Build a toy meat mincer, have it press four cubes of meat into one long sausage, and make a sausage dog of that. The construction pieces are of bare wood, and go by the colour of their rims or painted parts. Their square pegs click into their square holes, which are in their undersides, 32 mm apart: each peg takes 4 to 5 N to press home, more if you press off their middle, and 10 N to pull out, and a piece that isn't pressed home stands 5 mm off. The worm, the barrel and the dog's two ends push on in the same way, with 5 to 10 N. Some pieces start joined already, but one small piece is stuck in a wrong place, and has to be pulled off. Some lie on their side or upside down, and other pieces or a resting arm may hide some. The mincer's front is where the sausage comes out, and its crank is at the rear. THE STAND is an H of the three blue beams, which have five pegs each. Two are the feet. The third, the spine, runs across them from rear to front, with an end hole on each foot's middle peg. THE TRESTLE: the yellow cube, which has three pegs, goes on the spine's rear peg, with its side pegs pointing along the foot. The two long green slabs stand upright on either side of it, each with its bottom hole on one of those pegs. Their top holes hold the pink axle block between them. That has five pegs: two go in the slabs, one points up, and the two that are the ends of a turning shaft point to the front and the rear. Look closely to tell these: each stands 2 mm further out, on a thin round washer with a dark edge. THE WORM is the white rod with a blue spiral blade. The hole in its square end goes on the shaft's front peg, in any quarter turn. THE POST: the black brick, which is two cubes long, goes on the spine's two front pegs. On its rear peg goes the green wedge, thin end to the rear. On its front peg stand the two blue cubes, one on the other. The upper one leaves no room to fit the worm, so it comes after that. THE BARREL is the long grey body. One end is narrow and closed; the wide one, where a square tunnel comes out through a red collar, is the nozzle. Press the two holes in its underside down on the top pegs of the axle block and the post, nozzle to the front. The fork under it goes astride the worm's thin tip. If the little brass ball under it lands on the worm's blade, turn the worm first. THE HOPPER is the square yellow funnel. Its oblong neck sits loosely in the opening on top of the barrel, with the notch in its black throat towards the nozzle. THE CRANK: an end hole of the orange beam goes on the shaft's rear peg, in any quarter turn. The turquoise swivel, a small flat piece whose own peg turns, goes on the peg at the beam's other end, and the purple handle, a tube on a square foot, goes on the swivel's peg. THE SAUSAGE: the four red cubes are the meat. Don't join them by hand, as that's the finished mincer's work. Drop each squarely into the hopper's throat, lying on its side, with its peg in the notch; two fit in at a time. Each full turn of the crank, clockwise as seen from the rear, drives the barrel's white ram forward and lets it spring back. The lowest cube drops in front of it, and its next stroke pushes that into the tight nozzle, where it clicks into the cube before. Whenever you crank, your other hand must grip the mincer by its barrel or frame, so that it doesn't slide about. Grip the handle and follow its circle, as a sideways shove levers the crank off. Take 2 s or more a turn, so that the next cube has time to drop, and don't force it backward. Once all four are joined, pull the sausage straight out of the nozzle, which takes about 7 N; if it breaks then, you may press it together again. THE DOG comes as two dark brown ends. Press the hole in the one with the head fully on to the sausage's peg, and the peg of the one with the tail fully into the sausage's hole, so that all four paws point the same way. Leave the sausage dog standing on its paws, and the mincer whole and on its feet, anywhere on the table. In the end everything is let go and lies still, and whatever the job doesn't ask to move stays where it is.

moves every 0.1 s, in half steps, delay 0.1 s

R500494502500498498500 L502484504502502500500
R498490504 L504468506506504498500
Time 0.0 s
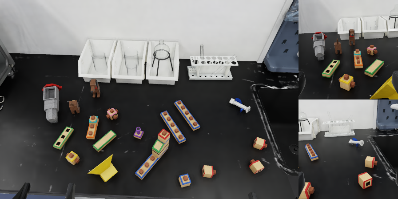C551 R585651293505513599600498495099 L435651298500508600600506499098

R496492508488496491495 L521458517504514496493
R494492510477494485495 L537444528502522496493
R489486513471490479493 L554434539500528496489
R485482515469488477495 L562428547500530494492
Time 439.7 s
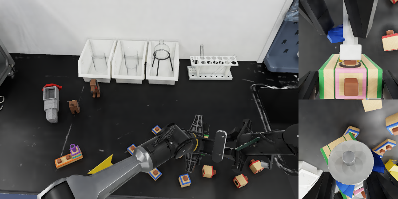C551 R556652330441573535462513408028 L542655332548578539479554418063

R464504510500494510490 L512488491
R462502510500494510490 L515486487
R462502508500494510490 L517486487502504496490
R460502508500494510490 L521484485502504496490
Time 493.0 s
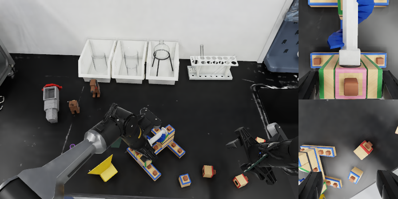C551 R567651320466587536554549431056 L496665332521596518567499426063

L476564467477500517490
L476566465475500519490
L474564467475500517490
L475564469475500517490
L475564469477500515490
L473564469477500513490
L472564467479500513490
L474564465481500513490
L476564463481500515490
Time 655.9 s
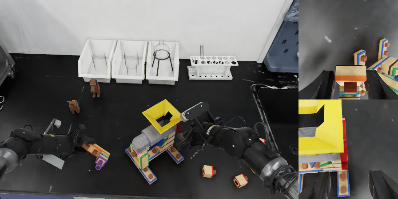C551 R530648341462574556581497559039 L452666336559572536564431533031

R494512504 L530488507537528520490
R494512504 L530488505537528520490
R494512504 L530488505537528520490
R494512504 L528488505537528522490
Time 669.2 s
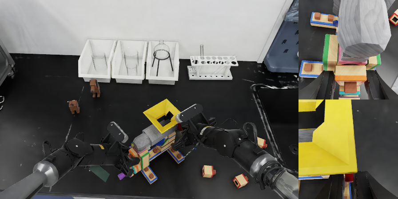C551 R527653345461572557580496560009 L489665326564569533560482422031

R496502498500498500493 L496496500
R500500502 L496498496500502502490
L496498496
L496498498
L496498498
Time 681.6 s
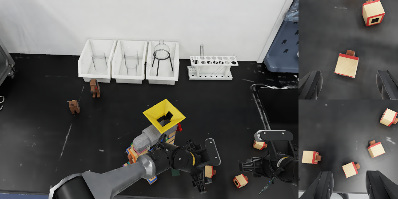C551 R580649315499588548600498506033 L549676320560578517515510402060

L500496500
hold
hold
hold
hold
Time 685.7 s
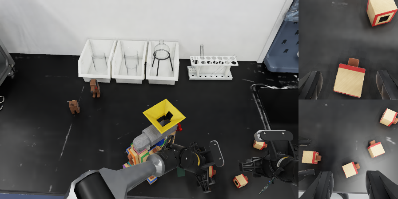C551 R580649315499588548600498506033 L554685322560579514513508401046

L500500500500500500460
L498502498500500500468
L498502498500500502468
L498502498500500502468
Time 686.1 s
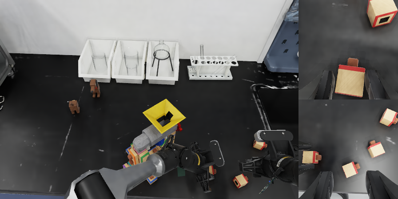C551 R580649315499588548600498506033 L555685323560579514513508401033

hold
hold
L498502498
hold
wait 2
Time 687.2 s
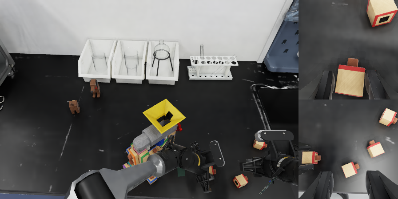C551 R581649315500588548600498504034 L555685322559579514513508401033

R556492499504524502505 L493454476
R574490494504530502509 L484438459498500500490
R580488492504534502507 L476430449498498502490
R564488491504526502500 L476446457
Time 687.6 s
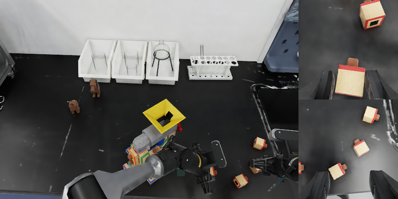C551 R592649314507588548599499488044 L553677317559580514513507401033

R559488487506524502506 L462456462498498502490
R561486485506526502506 L446460463496496504490
R561486483506526502500 L440462463496496504490
R557488481506526502500 L434458467498496502490
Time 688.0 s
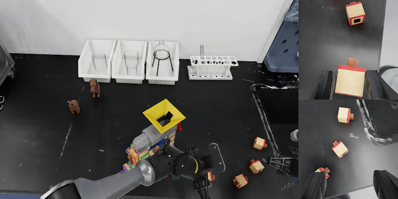C551 R603648312514587547596500472050 L546669310557581513515506401033

R555488479506524500500 L431460471498494502490
R555490477504526502500 L427462473498494502490
R539490484504518500500 L445476485498494502490
R533492484504516500500 L447472490500492500490
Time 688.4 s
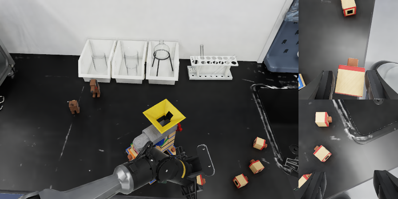C551 R612648308520587545591501459050 L536660305557581514516506402033

R535492482504516500500 L443466491500490500490
R541490478504520500500 L435458489502490500490
R529490485504514500500 L452472496500492500490
R518490489504508500500 L456470502502490498490
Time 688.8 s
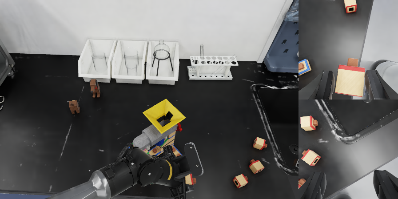C551 R618648305523587543587501451050 L527652302558579518521507402033

R512490491504506500500 L454464508502488498490
R510490494504506500500 L448452510504486496490
R506490496 L463468512502488498490
R500490498 L467468518502486498490
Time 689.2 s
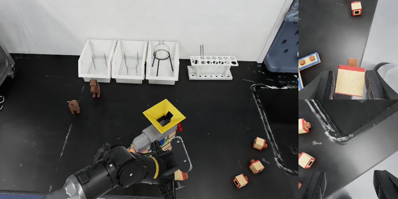C551 R621648304525587542585501447050 L520642302560576524527509404033

R498490500 L467462526502484498490
R496490502 L464448534504480496490
R496490500 L475458531504484496490
R496490500 L478456539504482498490
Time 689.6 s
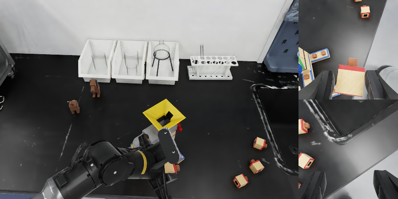C551 R621648304525587542585501447050 L514633304560575530535510407033

R496490502 L476454547504480498490
R496492502 L473444555506474496490
R496490502 L480458547504480498490
R496490502 L487466557502478498490
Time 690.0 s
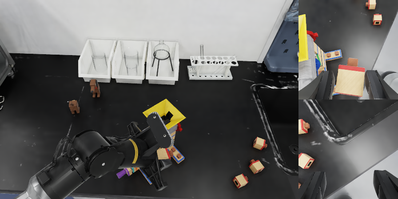C551 R621648304525587542585501447050 L510624310557573538545511411033

R496492502 L487468573502476500490
R496492502 L490470583500472502490
R496490502 L501488596498474504490
R496490502 L511504604496474504490
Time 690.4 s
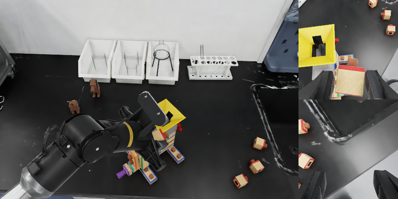C551 R621648304525587542585501447050 L507615318553571546556511418033

R496492500 L515512605496476504490
R496492500 L521520605498478506490
R496490502 L523522601498482506490
R496490502 L522524593500486504490
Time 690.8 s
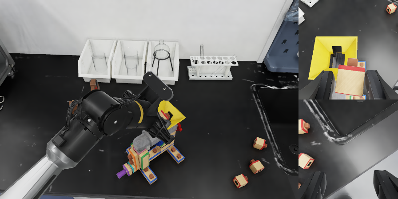C551 R621648304525587542585501447050 L510615332547573550565510425033

R496492500 L518532579498488506490
R496492502 L515534563498490506490
R496490502 L511534554498492508490
R496490502 L506526542500494506490
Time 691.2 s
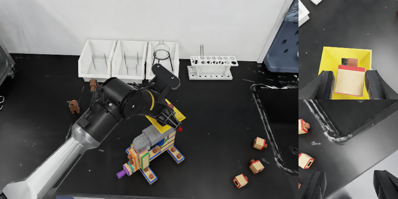C551 R621648304525587542585501447050 L514620341542576549568509428033

R496492500 L502524532498494506490
R496492502 L499524526498496506490
R496492502 L497524522498496508490
R496490502 L497526522498496508490
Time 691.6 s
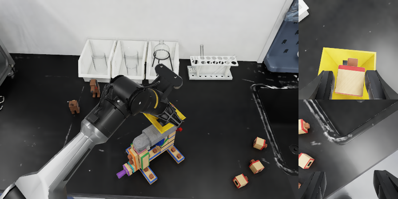C551 R621648304525587542585501447050 L514623342540578547569508428033

R496490502 L497524522500496508490
R496492502 L499522520500498506490
R496492500 L499522518500498506490
R496492502 L499518518
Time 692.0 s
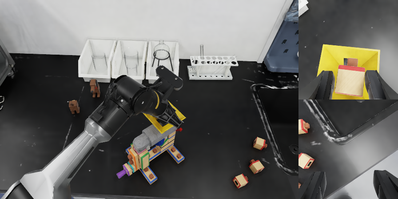C551 R621648304525587542585501447050 L514625343538580546569509429033

R496492502 L499514518
R496490502 L499512516
R496492502 L499510516
R496492502 L499510516
R496490502 L499510516
R496490502 L499510516
R496492502 L499510516
R496492500 L499508514
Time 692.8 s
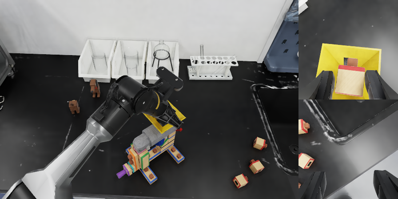C551 R621648304525587542585501447050 L514626343536581546569509429033

R496492502 L501502512
R496492502 L500498508
R496492502 L500496506
R496490502 L500496506
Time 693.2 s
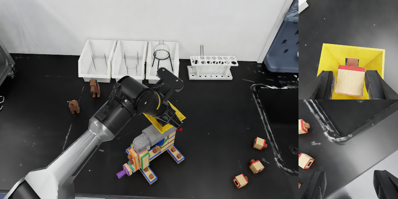C551 R621648304525587543585501447050 L514627344536581546569510429033

R496490502 L500496506
R496492500 L500496506
R498492502 L500496506
R498492502 L500496506
R498494502 L500496504
R496494502 L500498504
R496494502
R498492502
R498494502
R498494502 L498496502
R496492502
R496492502
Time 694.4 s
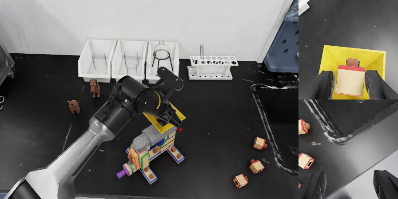C551 R621648304525587543585501447050 L514627345536581547570510429032

R498494502
R498494502
R498494502 L500502498
R498492502 L500502498500502498490
R498492502 L500510498
R498494502 L500518498502502496490
R498494500 L500520496
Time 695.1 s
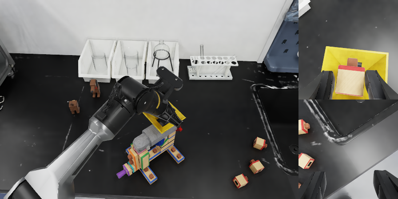C551 R621648304525587543585501447050 L514629346536580547570511429032

R498494500 L500514494
R498494502 L500510494
R498494502 L500506494500504498490
R498494502 L498506494
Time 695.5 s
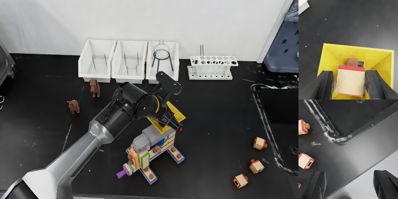C551 R621647304525587543585501447050 L513632346536580548570511429032

R498494502 L498506494
R498494502 L500504492
R498494502 L500502492
R498494502 L500502492
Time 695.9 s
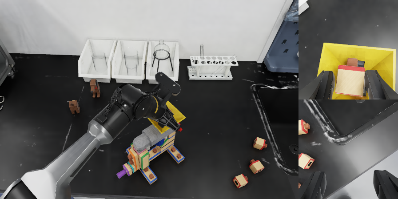C551 R621647304525587543585501447050 L513633346537579548569511429032

R498494502 L500502492
R498494502 L500502492
R498496502 L500502492
L500500494
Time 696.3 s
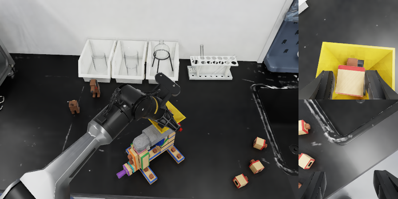C551 R621647304525587543585502447050 L513633346537580547569510428032

hold
L502496498
L502496498
L502496498
L500496498
L502494498
L502494498
L502494498
L502492498
L502490498
L504490496498502502490
L504490496494504506490
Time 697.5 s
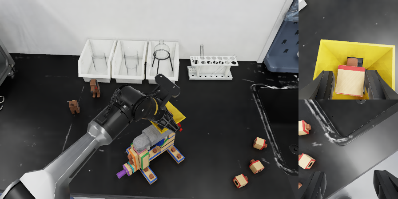C551 R621647304525586543585502447050 L513633345537580547569510428032

L504492496492504506490
L504502496492502506490
L504508496494502504490
L504506498
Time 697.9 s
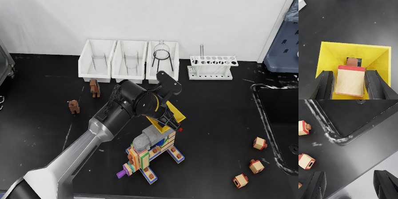C551 R621647304525586543585502447050 L513632345536582545568510427032

L504504498
L504504498
L504504498
L504504498
L504504498
L502504498
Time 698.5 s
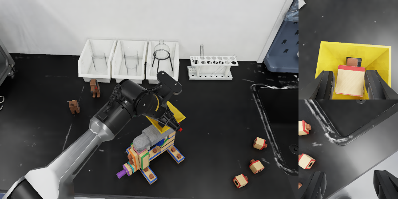C551 R621647304525586543585502447050 L513632345536582544567510427032

hold
hold
hold
L502500498500500500514
L502500498500500500509
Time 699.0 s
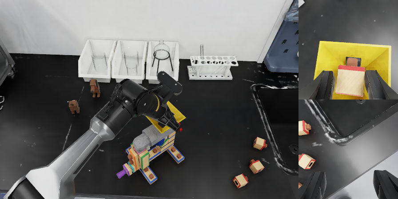C551 R621647304525586543585502447050 L513632345536583544567510427033

L500500500500500500507
hold
hold
hold
